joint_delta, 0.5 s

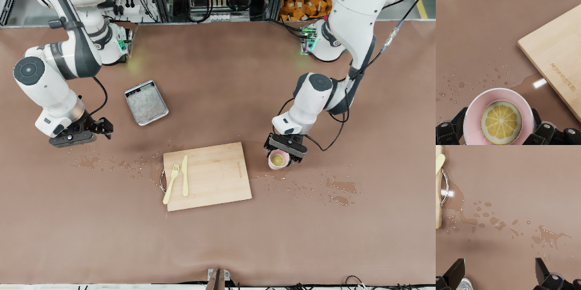R joints 7 0 5 -130 -2 136 2, 534 -415 213, 10 -1 -100, 21 -98 3, 85. L joints -29 24 0 -130 -3 182 1, 577 233 90, 41 -20 -89, -43 -90 1, 75. Camera 861 26 1043, -34 -2 -94, 0 100 -2

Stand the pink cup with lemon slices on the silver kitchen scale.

R499529501525522497479501 L388459532481512470470460
